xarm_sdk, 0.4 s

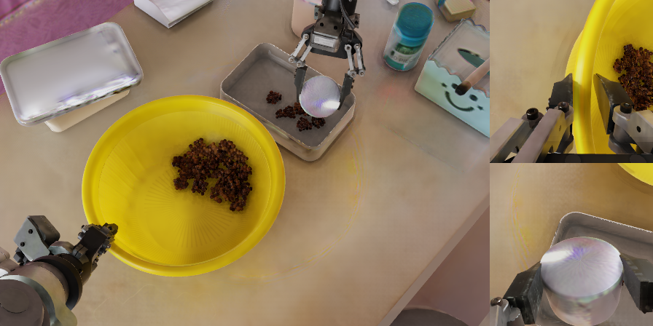R 417 -257 85, -27 46 -85, 86 50 0, 64. L 480 124 88, 35 -54 -77, 0 -82 57, 20. Camera 139 200 853, 33 -34 -88, -72 -70 0
right.set_servo_cartesian([417.0, -257.2, 84.9, -179.7, -32.3, 120.1])
right.set_gripper_position(619)
left.set_servo_cartesian([480.4, 123.7, 88.0, 143.4, -16.7, 12.0])
left.set_gripper_position(193)

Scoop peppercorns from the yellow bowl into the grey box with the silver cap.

right.set_servo_cartesian([381.2, -249.9, 114.2, -187.0, -30.2, 131.5])
right.set_gripper_position(224)
left.set_servo_cartesian([480.4, 123.7, 88.1, 143.4, -16.8, 12.0])
left.set_gripper_position(0)
